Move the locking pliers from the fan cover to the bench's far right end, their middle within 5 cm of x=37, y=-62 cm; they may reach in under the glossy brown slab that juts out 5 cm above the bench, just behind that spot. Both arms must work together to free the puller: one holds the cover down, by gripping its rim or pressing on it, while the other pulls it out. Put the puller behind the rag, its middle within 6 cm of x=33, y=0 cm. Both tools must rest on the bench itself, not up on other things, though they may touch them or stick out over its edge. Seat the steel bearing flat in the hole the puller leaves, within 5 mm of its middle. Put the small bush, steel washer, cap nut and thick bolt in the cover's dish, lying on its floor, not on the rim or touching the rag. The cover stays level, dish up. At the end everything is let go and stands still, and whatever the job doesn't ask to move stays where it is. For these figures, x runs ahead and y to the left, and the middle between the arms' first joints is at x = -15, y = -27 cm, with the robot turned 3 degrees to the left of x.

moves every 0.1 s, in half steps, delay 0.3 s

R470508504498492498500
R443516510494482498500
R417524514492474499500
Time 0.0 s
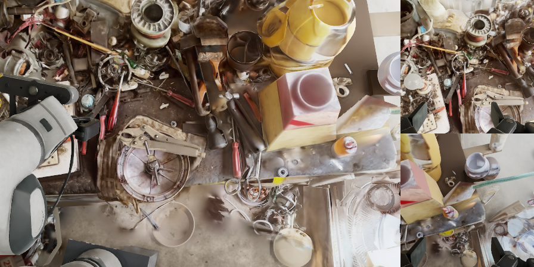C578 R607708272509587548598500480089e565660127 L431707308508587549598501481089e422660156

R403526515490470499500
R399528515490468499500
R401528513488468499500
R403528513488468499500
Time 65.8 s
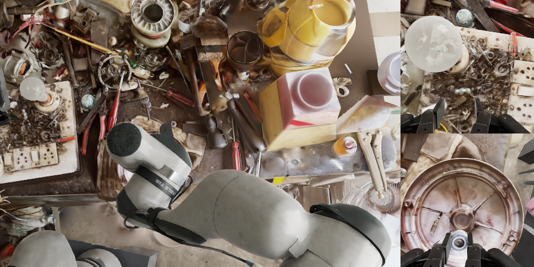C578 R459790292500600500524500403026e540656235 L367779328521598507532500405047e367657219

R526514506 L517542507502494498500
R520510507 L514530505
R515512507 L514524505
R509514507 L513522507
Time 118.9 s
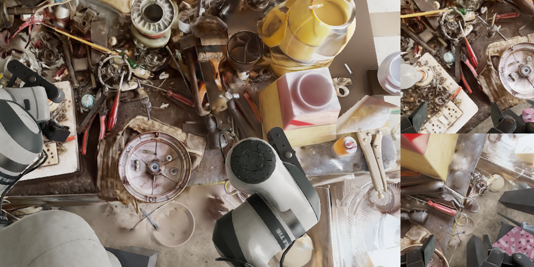C578 R527747278511599504543499410072e578631182 L410740311512598517583499444089e467643204

R564466474506486496500
R537488481504494498500
R523500488
R520504493
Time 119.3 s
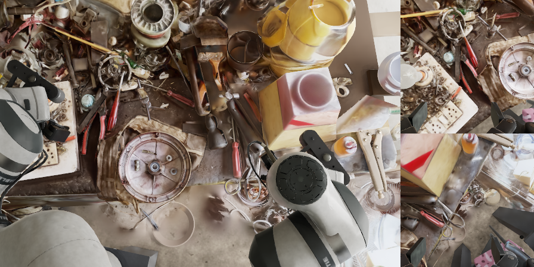C578 R543735274513599508557499418090e588634166 L410740311512598517583499444089e467643204

R520502497
R516500497
R510498495
R502496496
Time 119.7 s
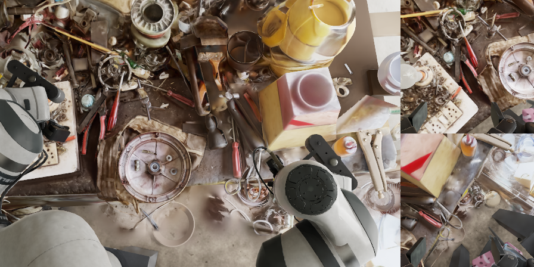C578 R545735272513599510558500419090e590636163 L410740311512598517583499444089e467643204

R498496496
R496498496
R496500498
hold
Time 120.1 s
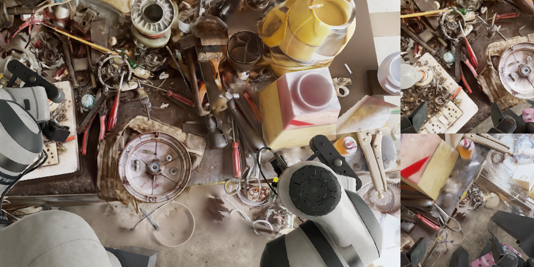C578 R547735272514598510558500419090e591636162 L410740311512598517583499444089e467643204

hold
hold
hold
hold
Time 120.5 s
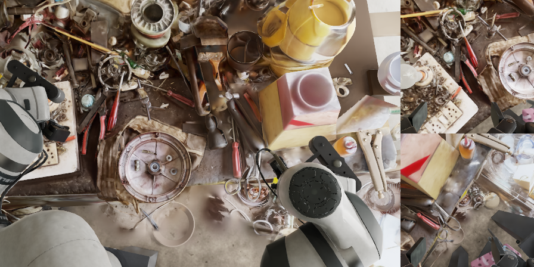C578 R547734272514599510559500419090e591637162 L410740311512598517583499444089e467643204

hold
hold
hold
hold
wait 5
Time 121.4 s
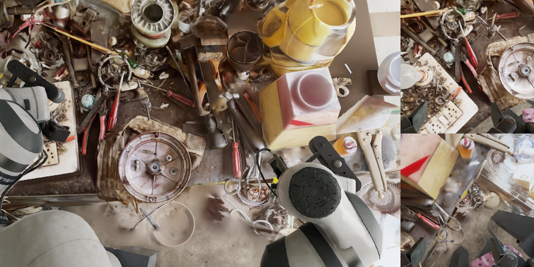C578 R547734272514599510558500419090e591637162 L410740311512598517583499444089e467643204

done
